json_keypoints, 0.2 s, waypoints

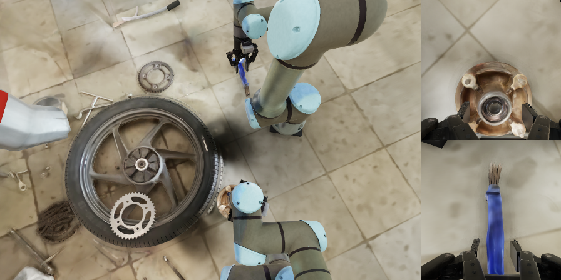R 229 -512 31, -13 32 -94, 93 36 0, 42. L 181 84 78, 0 0 -100, 19 98 0, 70. Camera 266 132 994, 5 -28 -96, -99 -16 0
{"right": {"points": [244.0, -550.0, 143.8, 199.6, -522.9, 31.3, 257.6, -500.4, 31.0]}, "left": {"points": [180.7, 83.6, 197.8, 189.3, 128.4, 77.9, 172.4, 39.6, 77.6]}}

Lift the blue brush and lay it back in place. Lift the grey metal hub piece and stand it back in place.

{"right": {"points": [248.5, -560.8, 175.5, 204.1, -534.0, 62.9, 262.2, -511.5, 62.6]}, "left": {"points": [180.6, 82.7, 231.6, 189.2, 127.4, 111.7, 172.3, 38.8, 111.4]}}
